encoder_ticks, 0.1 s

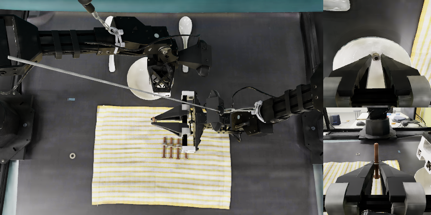R joints 0 28 43 -1 -71 1, 1 24 97, -1 100 0, 100 1 -1, 4. L joints 17 30 -7 0 68 15, 136 20 43, -1 2 -100, -100 -3 1, 13. Camera -162 6 797, 27 1 -96, 2 -100 -1
2042,2369,2536,2039,1238,2058,4,2238,2385,1972,2044,2826,2220,13

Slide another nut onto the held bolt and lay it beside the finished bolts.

2042,2369,2536,2039,1238,2058,0,2220,2320,1919,2042,2913,2184,0
